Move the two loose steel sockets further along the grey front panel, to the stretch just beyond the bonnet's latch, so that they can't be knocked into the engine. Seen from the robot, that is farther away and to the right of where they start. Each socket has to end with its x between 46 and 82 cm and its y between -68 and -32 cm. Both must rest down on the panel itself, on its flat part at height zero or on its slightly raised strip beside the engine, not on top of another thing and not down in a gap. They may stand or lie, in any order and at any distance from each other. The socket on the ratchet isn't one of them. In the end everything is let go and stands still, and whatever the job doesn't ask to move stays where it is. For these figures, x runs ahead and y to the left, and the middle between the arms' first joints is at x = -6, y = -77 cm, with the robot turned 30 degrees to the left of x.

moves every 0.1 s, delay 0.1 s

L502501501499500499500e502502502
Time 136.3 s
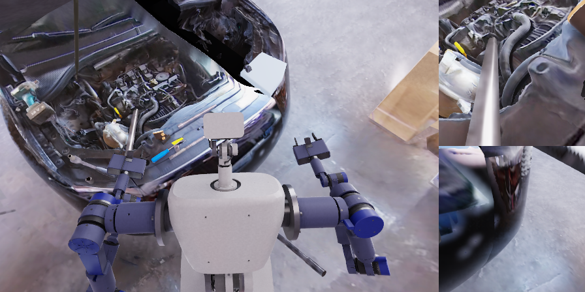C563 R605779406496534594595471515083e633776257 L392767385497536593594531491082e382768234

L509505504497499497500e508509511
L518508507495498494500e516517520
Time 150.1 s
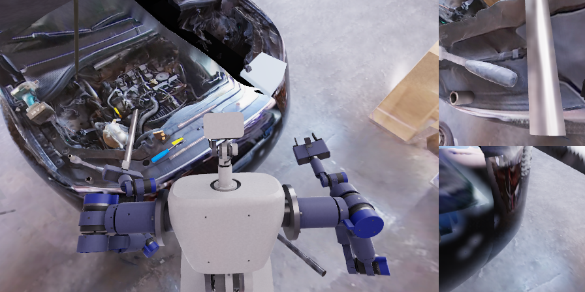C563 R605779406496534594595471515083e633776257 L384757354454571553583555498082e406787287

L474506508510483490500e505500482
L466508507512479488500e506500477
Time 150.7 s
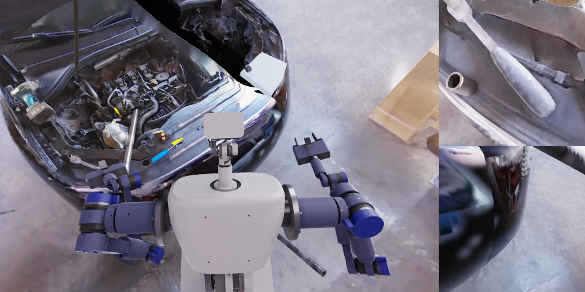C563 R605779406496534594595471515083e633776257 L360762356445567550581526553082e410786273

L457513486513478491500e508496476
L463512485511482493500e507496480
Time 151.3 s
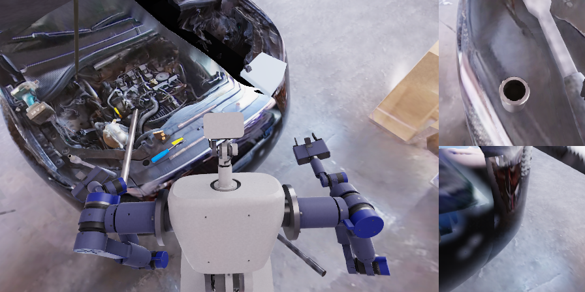C563 R605779406496534594595471515083e633776257 L341768349437564544558501581082e414784262

hold
hold
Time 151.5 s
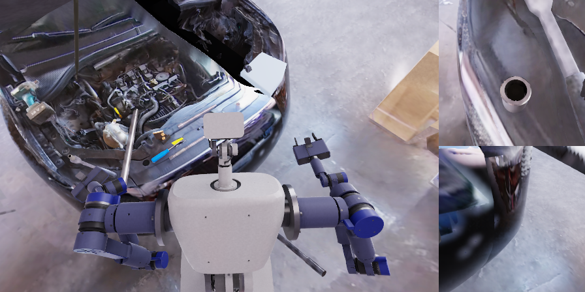C563 R605779406496534594595471515083e633776257 L340768348437564544558501581082e414783262

hold
L499505501500500500462
L498510503500500500462
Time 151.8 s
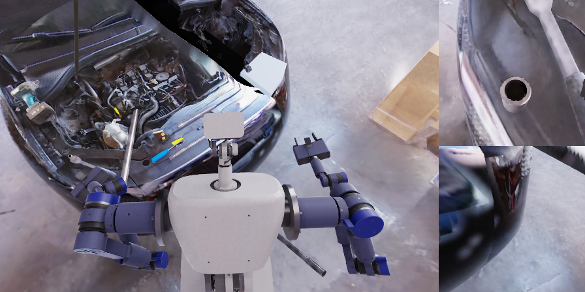C563 R605779406496534594595471515083e633776257 L340769349437564544558501581075e414783261

L498513504500500500476
L498513504500500500492
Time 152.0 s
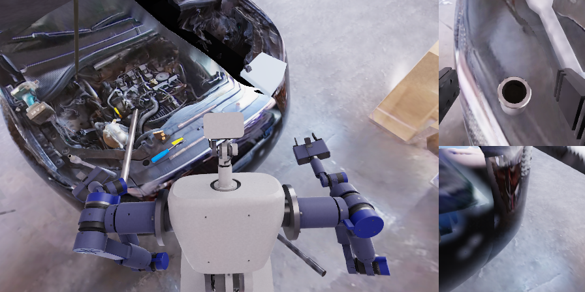C563 R605779406496534594595471515083e633776257 L340771350437564544558500582050e415783259

L498512503
L498512503
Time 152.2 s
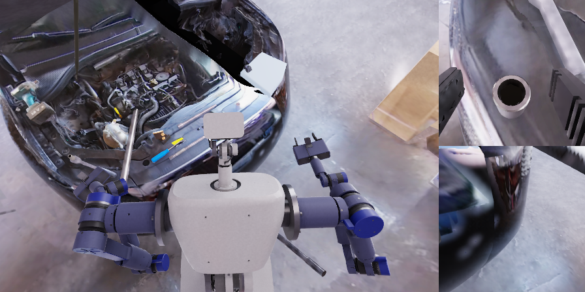C563 R605779406496534594595471515083e633776257 L339774350437564544558500581046e416782257

L498512504
L498512504
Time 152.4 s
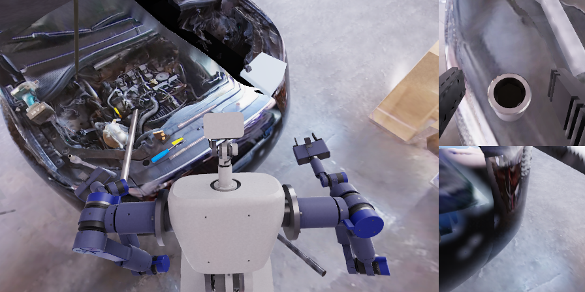C563 R605779406496534594595471515083e633776257 L339776351437564544558500581045e416781256

L498512503
L498512503
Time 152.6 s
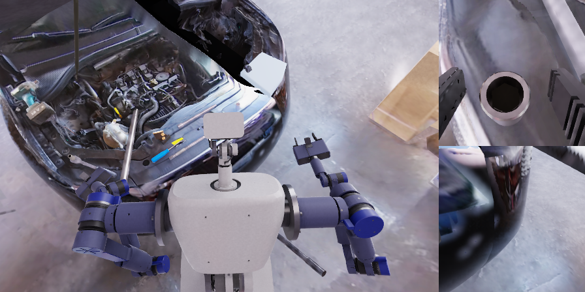C563 R605779406496534594595471515083e633776257 L338779352437564544558500581045e417781255

L499506502499500500469
L500501500500500500469
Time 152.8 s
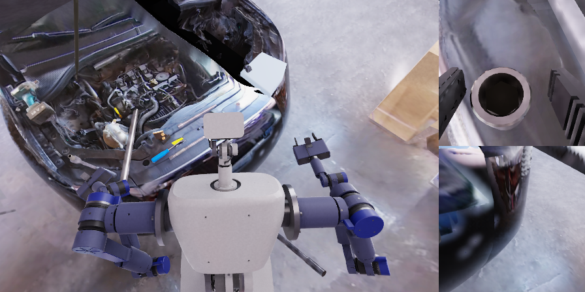C563 R605779406496534594595471515083e633776257 L338781353437564544558501582038e417781254

L500500500500500500482
L500500500500500500488
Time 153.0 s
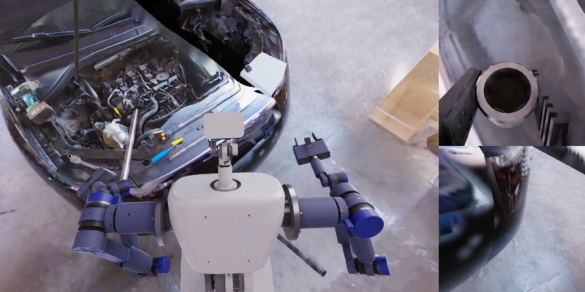C563 R605779406496534594595471515083e633776257 L338781353437564544558501582026e417781254

L500500500500500500488
L500500500500500500488
L499488500
L500476500
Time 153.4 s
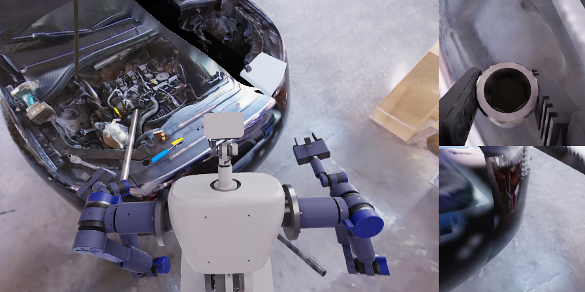C563 R605779406496534594595471515083e633776257 L338781352437565544558501582026e417781255

L504461504
L508452506
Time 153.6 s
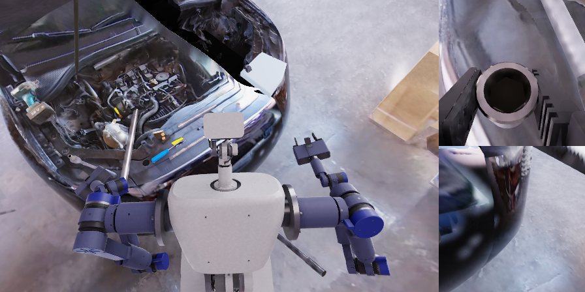C563 R605779406496534594595471515083e633776257 L339775352438565543558501582026e414783261

L519452513
L529456518
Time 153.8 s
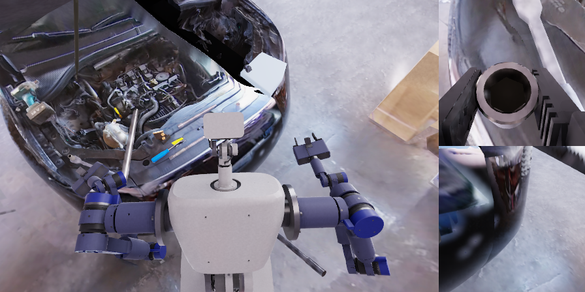C563 R605779406496534594595471515083e633776257 L342765354438565543558501582026e410786275

L518476512
L503493504
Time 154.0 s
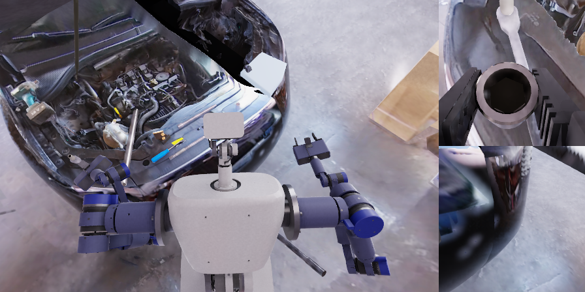C563 R605779406496534594595471515083e633776257 L347757358438565544558501581026e408787289

hold
hold
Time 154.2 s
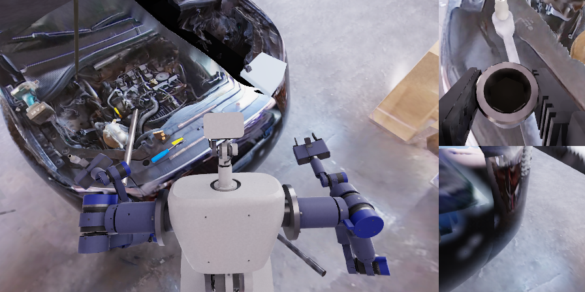C563 R605779406496534594595471515083e633776257 L348756358438565544558500581026e407787291

L502500504500501500490e500500503
L510502518500504500490e503499506
L521503536500508500490e506499511
L533504551500512501490e509498517
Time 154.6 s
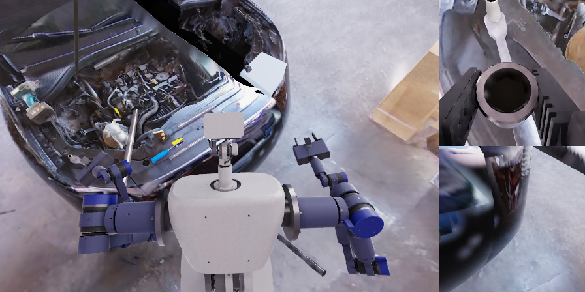C563 R605779406496534594595471515083e633776257 L350757364439564547561501579026e408787293

L546505564501514501490e513497520
L560506573501517500490e515495524
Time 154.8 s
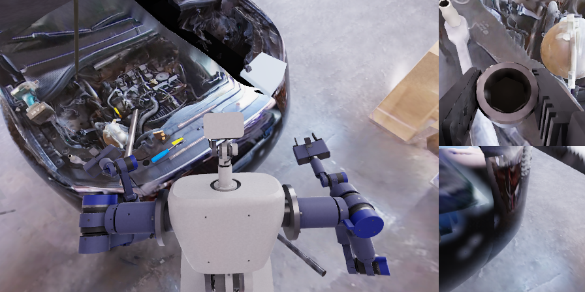C563 R605779406496534594595471515083e633776257 L358758376444564552569501573026e410787297

L573505579501520500490e517493528
L586505581501522500490e519491530
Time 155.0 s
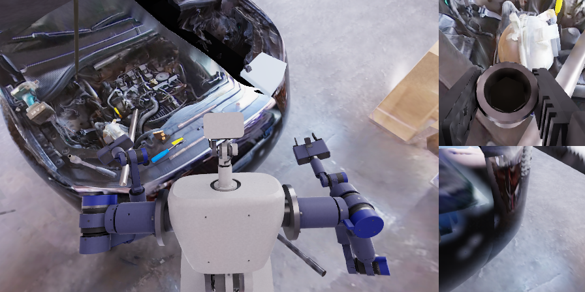C563 R605779406496534594595471515083e633776257 L372759393452563560578501562026e413786302

L599505579502523500490e520489530
L609505573502523500490e521487530
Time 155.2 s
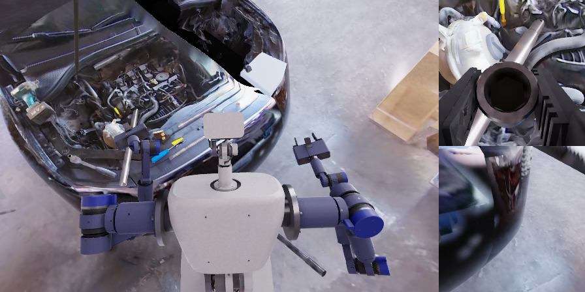C563 R605779406496534594595471515083e633776257 L392761412463563568588500548026e417784309

L615506564501524500490e522485531
L618507554501523500490e522483530
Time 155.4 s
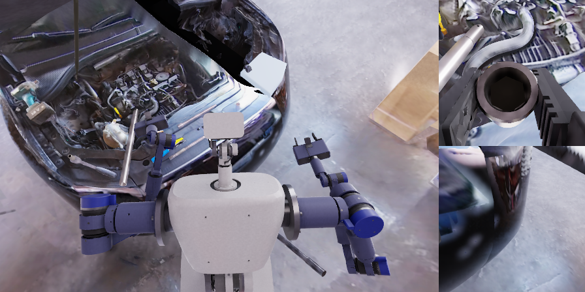C563 R605779406496534594595471515083e633776257 L416763428476562575595500531026e422781315

L617508543501522500490e522482529
L613509532500521500490e521481527
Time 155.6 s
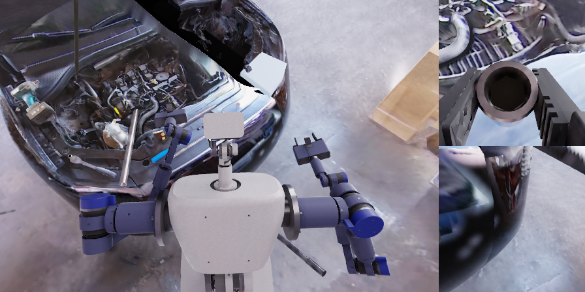C563 R605779406496534594595471515083e633776257 L442765440489562578599500514026e426777322

L605510523499519500490e521480525
L595511516499517500490e520480522
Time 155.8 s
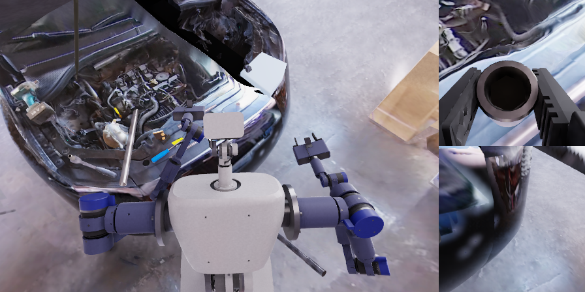C563 R605779406496534594595471515083e633776257 L466767447502562578600500498026e430773328

L583512509499514500490e517481519
L569512505499511501490e515483516
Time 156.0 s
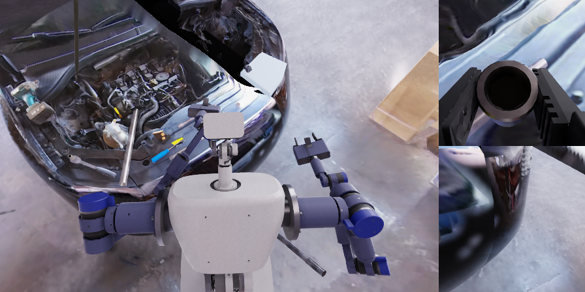C563 R605779406496534594595471515083e633776257 L486770450511563577599499486026e435769332

L555511502499509501490e513485513
L542509501499507500490e510488509
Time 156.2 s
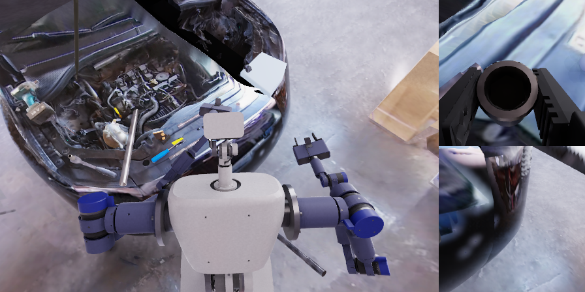C563 R605779406496534594595471515083e633776257 L500774451517564575598500478026e438765336

L529507500500505500490e507491507
L516504500500503500490e504495504
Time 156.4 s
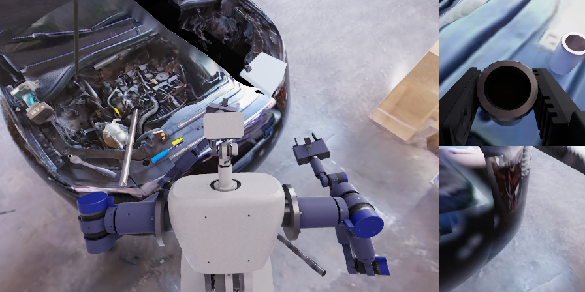C563 R605779406496534594595471515083e633776257 L508776452521564574596500473026e439763338

L505501500e502498502
hold
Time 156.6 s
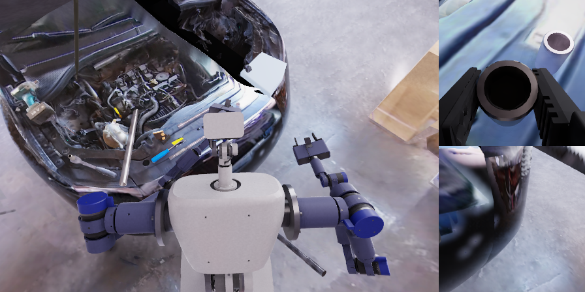C563 R605779406496534594595471515083e633776257 L511776451522564573596500472026e440762338

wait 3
L501506500
L500512500
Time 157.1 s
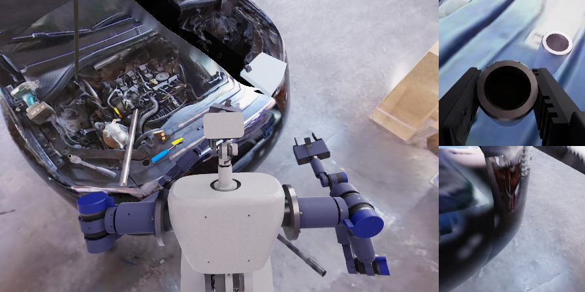C563 R605779406496534594595471515083e633776257 L511776452522564573596500471026e440762338

L500514500
L500514500e489502505
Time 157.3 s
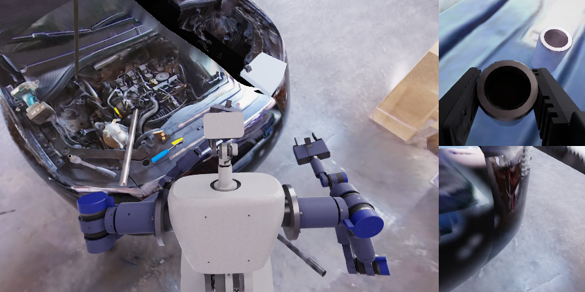C563 R605779406496534594595471515083e633776257 L512779451523564573596499471026e440763338

L500511500e488501508
L498508501
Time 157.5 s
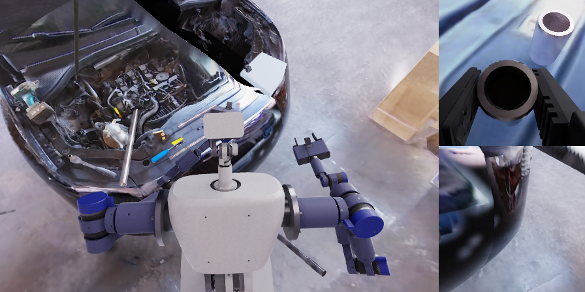C563 R605779406496534594595471515083e633776257 L512782451523564573596499471026e438763338

L499504500500500500518
L499501500500500500518
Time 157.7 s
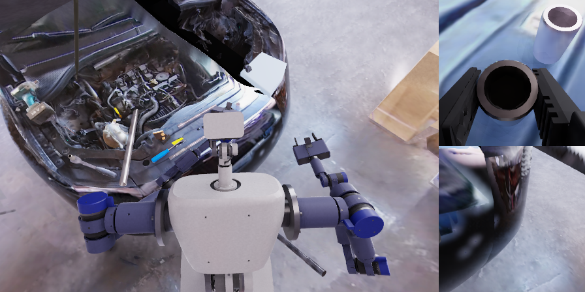C563 R605779406496534594595471515083e633776257 L512783451523564573596499471030e437763339

L500500500500500500510
hold
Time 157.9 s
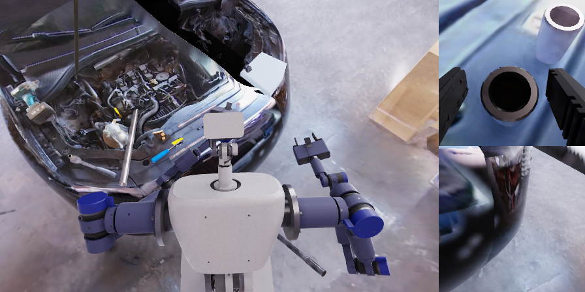C563 R605779406496534594595471515083e633776257 L512783451523564573596499471043e437763339

hold
hold
L498489496500500500512
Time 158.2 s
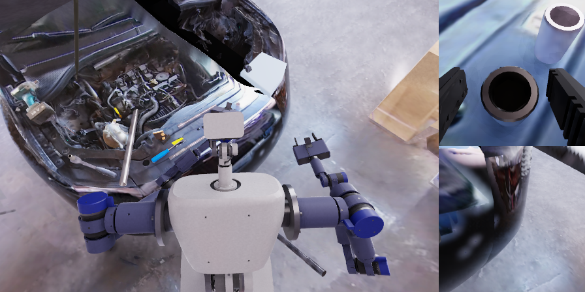C563 R605779406496534594595471515083e633776257 L512783451523564573596499471043e437763339

L497478491500500500512
L494467480500500500520
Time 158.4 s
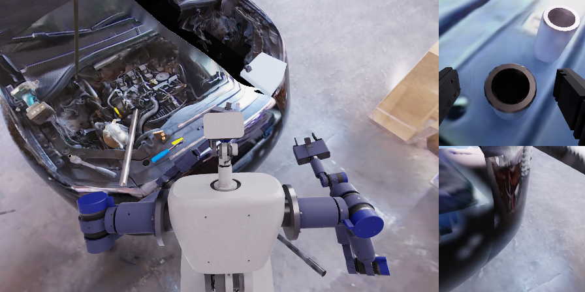C563 R605779406496534594595471515083e633776257 L511780450522564573596499471053e437764339

L491460472500500500516e492502503
L489462466500500500517e490503502
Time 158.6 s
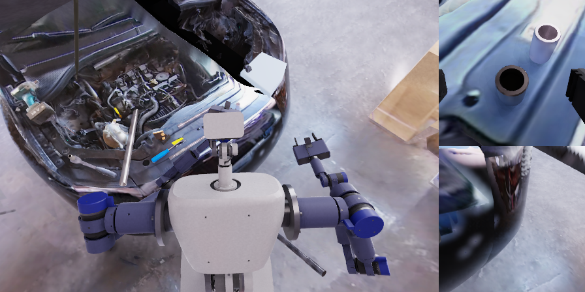C563 R605779406496534594595471515083e633776257 L510772445523564573596499471068e436764338

L487465463500500501511
L493482478
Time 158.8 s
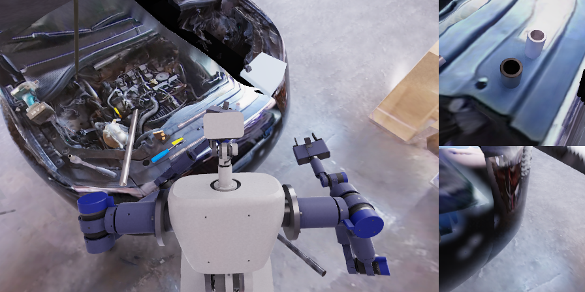C563 R605779406496534594595471515083e633776257 L507763437522564573596499471080e434765338

L499497496
hold
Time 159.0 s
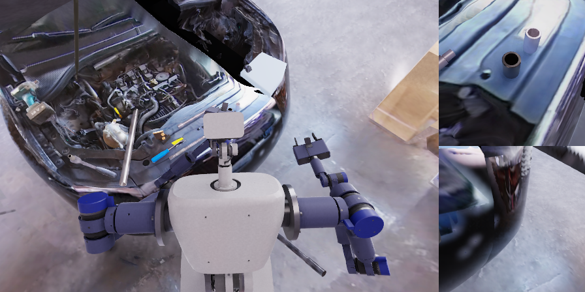C563 R605779406496534594595471515083e633776257 L506760434522564573596499472082e435765338

hold
hold
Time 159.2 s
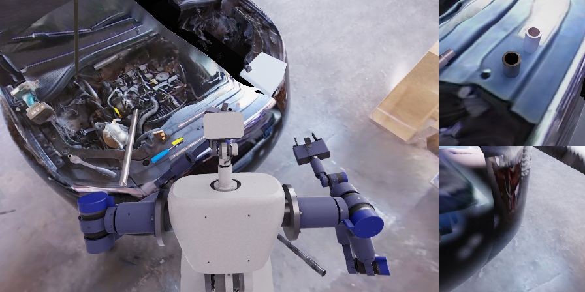C563 R605779406496534594595471515083e633776257 L506760434522564573596499472082e435765338

hold
hold
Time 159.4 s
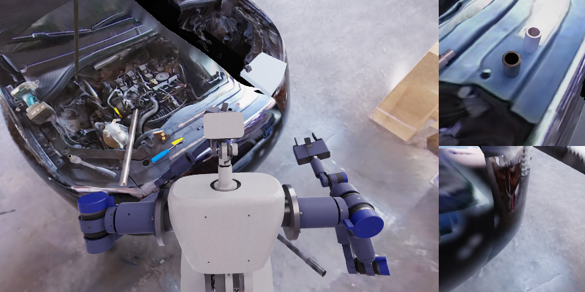C563 R605779406496534594595471515083e633776257 L506760434522564573596499472082e435765338

hold
hold
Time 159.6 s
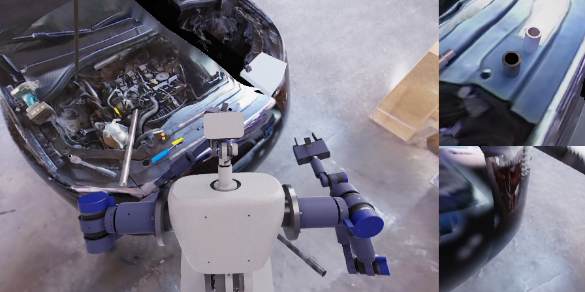C563 R605779406496534594595471515083e633776257 L506760434522564573596499472082e435765338

hold
hold
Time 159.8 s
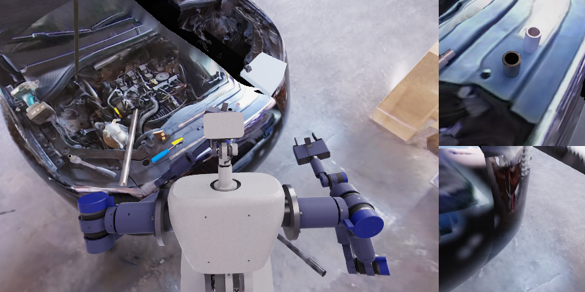C563 R605779406496534594595471515083e633776257 L506760434522564573596499472082e435765338

hold
hold
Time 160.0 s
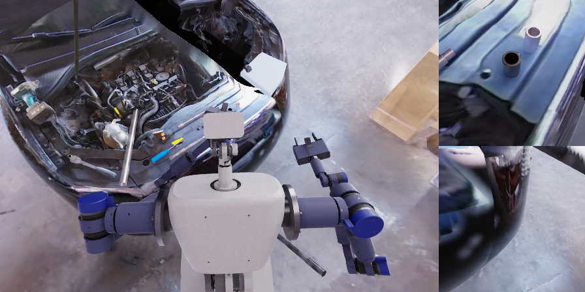C563 R605779406496534594595471515083e633776257 L506760434522564573596499472082e435765338

hold
hold
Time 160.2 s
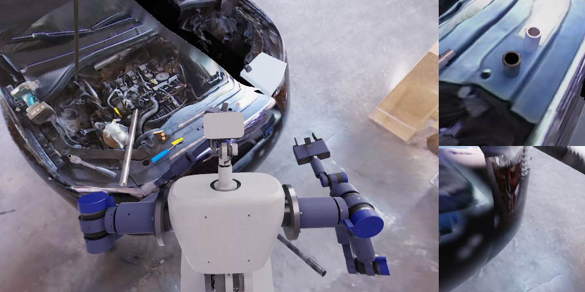C563 R605779406496534594595471515083e633776257 L506760434522564573596499472082e435765338

done
